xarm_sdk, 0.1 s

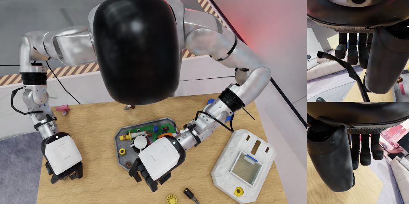R 224 -295 213, 30 -35 -89, 75 66 -1, 29, tips 5 93 209, -10 168 199, -14 78 131, -32 80 122, -51 87 115. L 276 -20 278, 7 -28 -96, -19 94 -29, 40, tips -55 -84 192, -71 -176 185, -50 -79 119, -66 -79 108, -83 -84 96. Camera 295 -6 895, -39 5 -92, 13 99 0
right.set_servo_cartesian([224.4, -294.9, 213.0, -179.4, 27.2, 131.9])
right.set_gripper_position(230)
right.move_thumb(4.6, 93.3, 209.4)
right.move_index(-9.8, 168.4, 199.4)
right.move_middle(-14.2, 78.1, 130.8)
right.move_ring(-31.8, 79.7, 122.2)
right.move_little(-51.4, 87.3, 115.3)
left.set_servo_cartesian([276.4, -19.6, 278.4, -163.2, 0.8, -168.3])
left.set_gripper_position(321)
left.move_thumb(-54.6, -83.6, 192.1)
left.move_index(-70.8, -175.8, 185.2)
left.move_middle(-49.6, -79.1, 118.9)
left.move_ring(-65.6, -78.6, 108.1)
left.move_little(-83.4, -83.6, 96.0)

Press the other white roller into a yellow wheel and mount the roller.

right.set_servo_cartesian([224.4, -296.5, 213.4, -179.4, 27.3, 131.7])
right.set_gripper_position(290)
right.move_thumb(4.5, 94.0, 209.6)
right.move_index(-9.8, 168.0, 199.4)
right.move_middle(-14.2, 78.1, 130.7)
right.move_ring(-31.7, 79.7, 121.9)
left.set_servo_cartesian([312.5, 9.9, 274.6, -166.4, 9.1, -165.1])
left.set_gripper_position(287)
left.move_ring(-65.6, -78.6, 108.0)
left.move_little(-83.3, -83.6, 95.9)
